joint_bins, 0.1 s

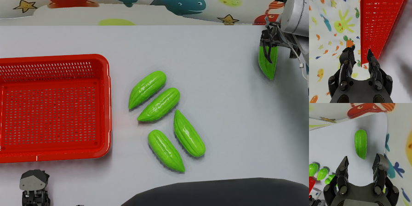R joints -21 -57 27 -60 -24 35 75, 552 -291 101, 17 -4 -98, -21 -98 0, 74. L joints 126 -47 -61 -101 172 48 -44, 242 308 106, 100 1 -1, -1 -1 -100, 33. Camera 187 34 1026, 23 -1 -97, -3 -100 0

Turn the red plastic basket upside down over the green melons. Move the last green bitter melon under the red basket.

125 122 128 141 129 124 121 159 121 128 129 129 122 124 131 67
